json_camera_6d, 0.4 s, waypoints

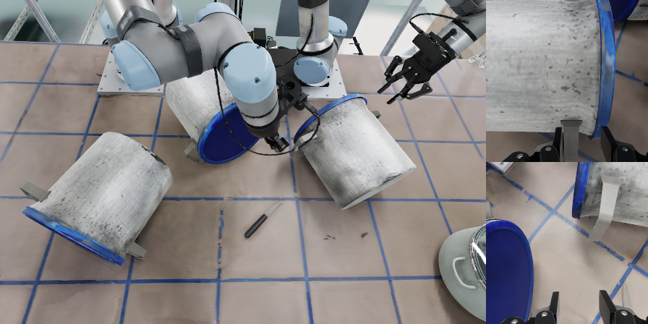R 66 -58 686, 19 25 95, 62 72 -31, 41. L 423 -196 782, -55 58 60, -45 -81 37, 41. Camera 795, 6 -49 -87
{"right": {"position": [0.066, -0.058, 0.686], "rotation": [0.763, -0.647, 0.019, 0.619, 0.721, -0.311], "gripper": 0.041}, "left": {"position": [0.423, -0.196, 0.782], "rotation": [-0.701, 0.067, -0.710, -0.451, -0.813, 0.368], "gripper": 0.041}}

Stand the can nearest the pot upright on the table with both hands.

{"right": {"position": [0.066, -0.058, 0.686], "rotation": [0.763, -0.646, 0.019, 0.619, 0.721, -0.310], "gripper": 0.040}, "left": {"position": [0.445, -0.173, 0.824], "rotation": [-0.790, 0.125, -0.601, -0.419, -0.825, 0.380], "gripper": 0.040}}
